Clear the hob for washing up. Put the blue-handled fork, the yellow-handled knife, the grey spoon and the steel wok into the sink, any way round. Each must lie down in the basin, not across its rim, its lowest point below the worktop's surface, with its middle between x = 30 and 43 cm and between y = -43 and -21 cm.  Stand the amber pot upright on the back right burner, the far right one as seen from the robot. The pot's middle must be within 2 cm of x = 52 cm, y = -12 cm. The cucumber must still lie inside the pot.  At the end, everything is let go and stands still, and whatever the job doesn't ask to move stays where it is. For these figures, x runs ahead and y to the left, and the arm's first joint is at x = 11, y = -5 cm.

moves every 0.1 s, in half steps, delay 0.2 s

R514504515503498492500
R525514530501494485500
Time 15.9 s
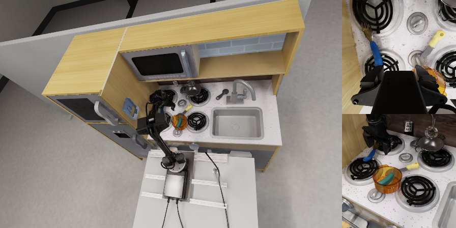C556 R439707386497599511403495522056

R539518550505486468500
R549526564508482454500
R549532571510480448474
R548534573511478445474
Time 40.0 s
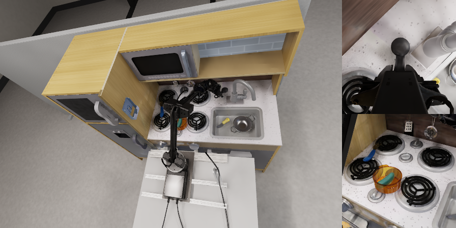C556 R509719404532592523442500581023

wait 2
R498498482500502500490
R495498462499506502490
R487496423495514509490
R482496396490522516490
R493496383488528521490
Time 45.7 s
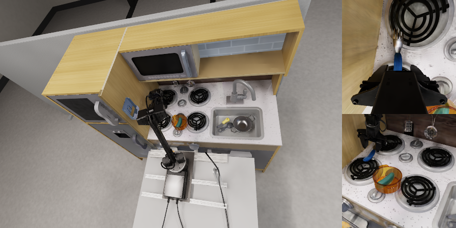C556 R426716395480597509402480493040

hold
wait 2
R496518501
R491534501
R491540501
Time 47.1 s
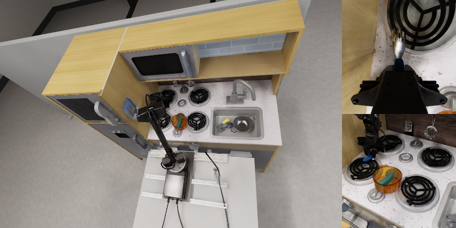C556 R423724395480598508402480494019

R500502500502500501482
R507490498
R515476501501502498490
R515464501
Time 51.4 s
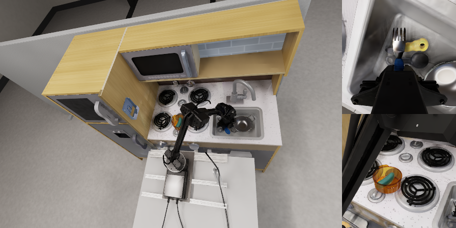C556 R510739361481598495406481472019

R494522506
R494514506502496501515
R494510504502496501515
R494510506502496501512
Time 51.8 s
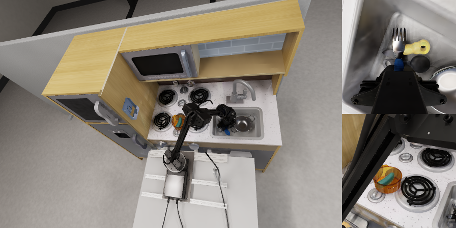C556 R510743362481598496406480472019

R492508504
R494508504
R494508506
R493506502
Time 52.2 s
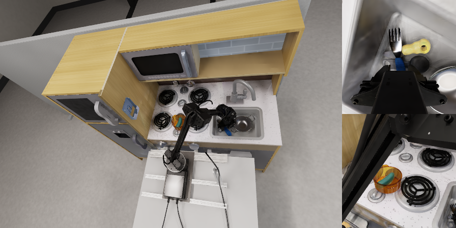C556 R510743362481598496406481471032

R495504502
hold
hold
hold
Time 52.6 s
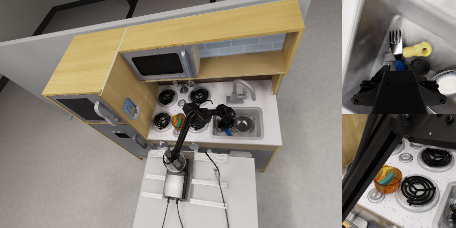C556 R509744362481598496406481470032

R505476498
R510452495498502499500
R494430500500502500500
R482410508506502500500
R455404514511502498500
R426408518515500499500
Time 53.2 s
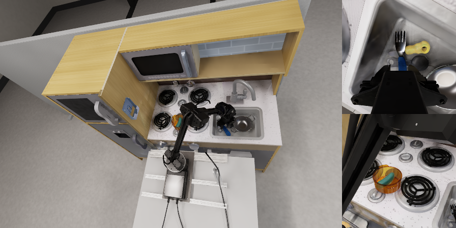C556 R509738363480598497407480469032

R398418523520498499492
R382428528522498497492
R373438522522498497493
R371442517522498497500
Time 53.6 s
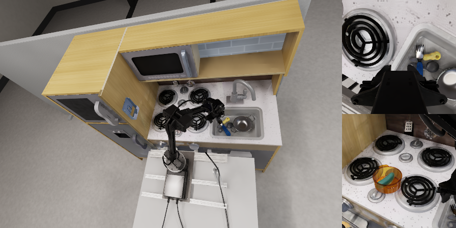C556 R496721366480598506407483467029

R386462510518498498500
R403478504513496498500
R430496500506496500500
R449504499504498499500
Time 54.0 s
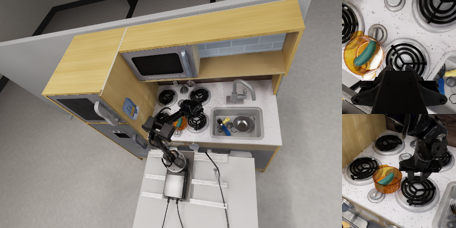C556 R470712370480596520407488465023

R475504499
R488500498
R500496500
hold
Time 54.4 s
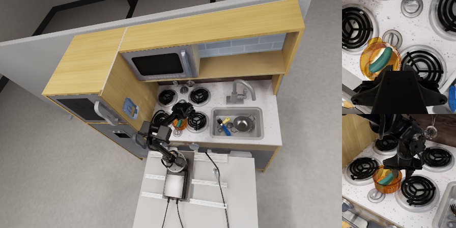C556 R462713370480596522408489462023

hold
hold
hold
hold
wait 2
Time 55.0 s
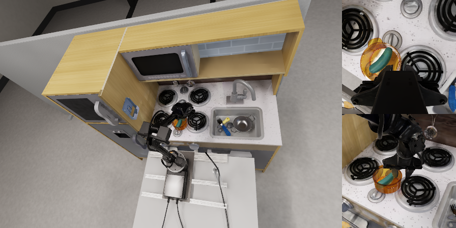C556 R462712370480595522408490463023

R497518503
R492536506497498501500
R490540505
R489542502496496501500
R491534501
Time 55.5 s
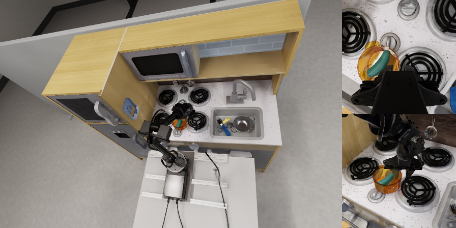C556 R462714371481595525407491466023

R492526499496496501500
R496516499496496501477
R496510499497496501477
R498506499500496500490
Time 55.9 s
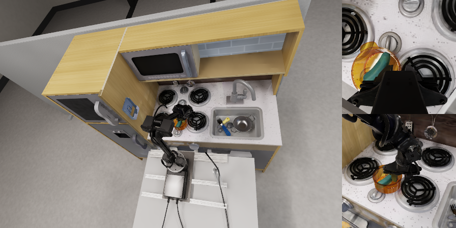C556 R460720372481595523407489466017

R498506499
R498506499
R501504498
R505492498
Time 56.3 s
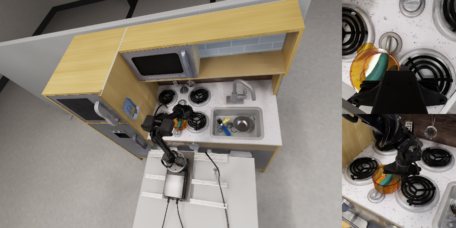C556 R460720372480595523407489465006

R511478500501500498496
R512466496
R512460491
R513458494
R514460497
R511472500
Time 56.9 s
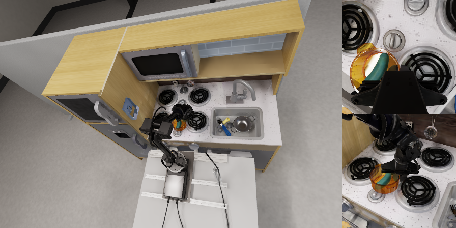C556 R460717370479596521408488462006

R508484501
R508490501
R506492502
R506492502
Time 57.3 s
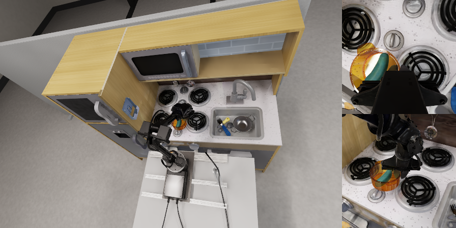C556 R461713370480595522408489463006

R506492500
R504494499
R502496501
hold
hold
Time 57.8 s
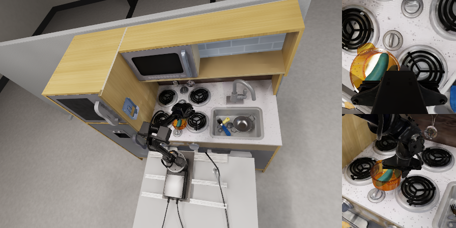C556 R461713370480595522408489464006

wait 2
R513502511500508500496
R524502521501516498496
R537502532501528496496
R544504537501538496496
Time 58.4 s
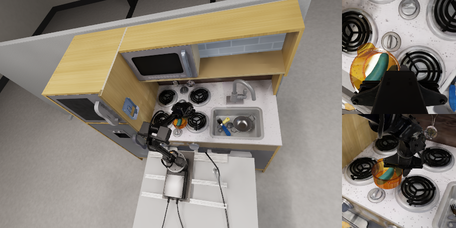C556 R463711371481595524406490467006

R549502541504546495496
R549502541504550495496
R543504541504550495496
R534506542504546495496
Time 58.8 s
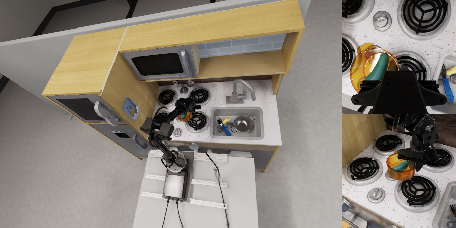C556 R471710379491595530400492495006

R530508541504544495496
R528508540504542495496
R528510540504538495496
R523512542504536495496
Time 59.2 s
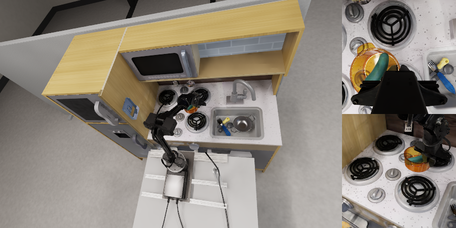C556 R480710386506594533406495533006

R521518543503536497496
R519520547503532497496
R512526545501526498496
R505532540501520498496
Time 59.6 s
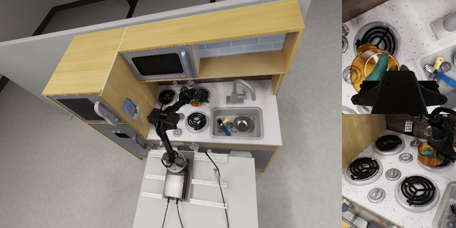C556 R487711393519593531419496559006

R497534531500508500496
R493534525
R491530514
R489530502
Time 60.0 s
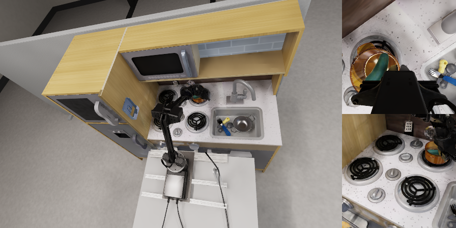C556 R490715399524593529428497569006

R489524500
R491520501
R490518499497498501517
R490514499497498501517
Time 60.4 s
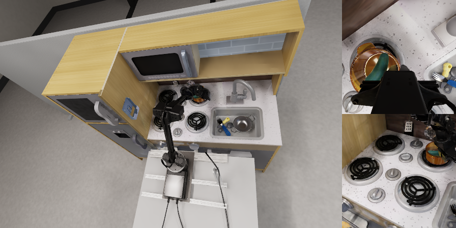C556 R490717401524592531428496569006

R489512500497496501513
R489512500
R489512500
R489512500
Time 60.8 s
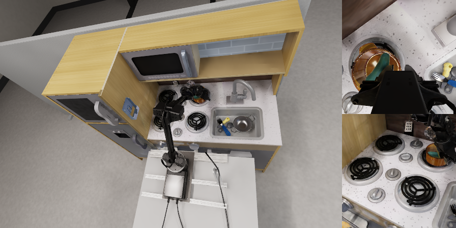C556 R490718401524592530428496570021

R492510499
R496506499
hold
hold
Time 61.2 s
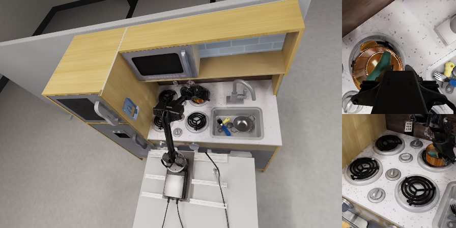C556 R489719401524592530428496569021

hold
R496482494
R490462488
R481440482504500499500
R475420480511500500500
R460432481518500498500
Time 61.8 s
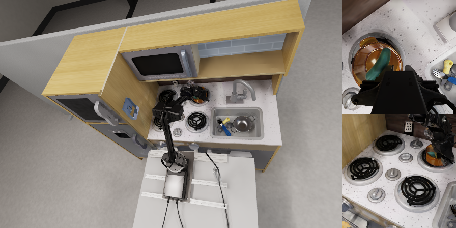C556 R488717399524593529427497569021

R447450483524500498500
R425478479506500500521
R409492476485498499521
R419498484484496498515
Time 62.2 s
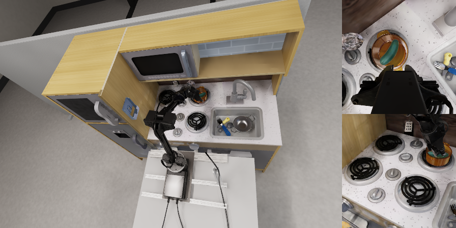C556 R479707395524590538428490569025

R436496490490496499505
R469494493
R488494498
R501494498
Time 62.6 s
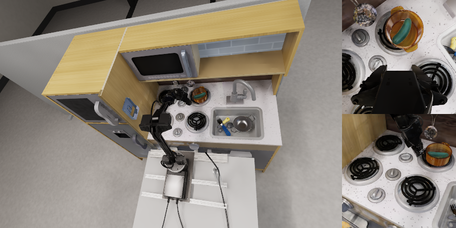C556 R465708393523593530427496569044

R503492497
R501494498
R501494498
R501496498
R501496498
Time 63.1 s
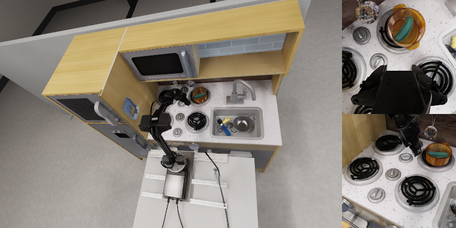C556 R464707392523593530427496568044

hold
hold
hold
hold
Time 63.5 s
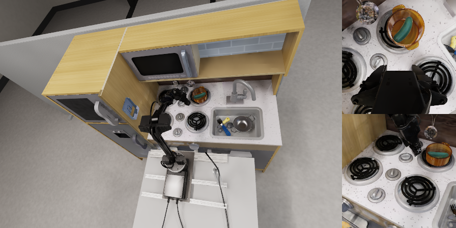C556 R464707392524592530427496569044

hold
hold
hold
hold
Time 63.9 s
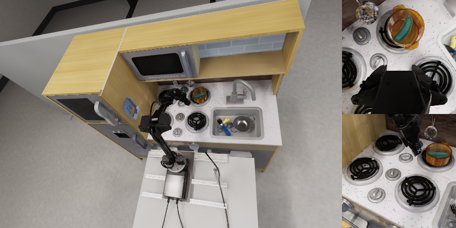C556 R464707392524592530427496569044

hold
hold
hold
hold
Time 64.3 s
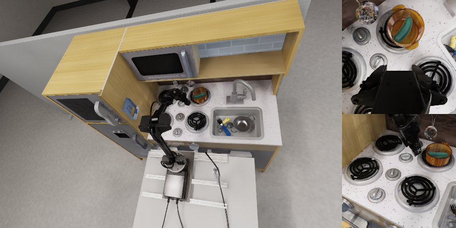C556 R464707392524592530427496569044

hold
hold
hold
hold
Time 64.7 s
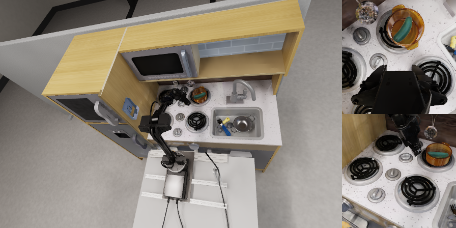C556 R464707392524592530427496569044

done
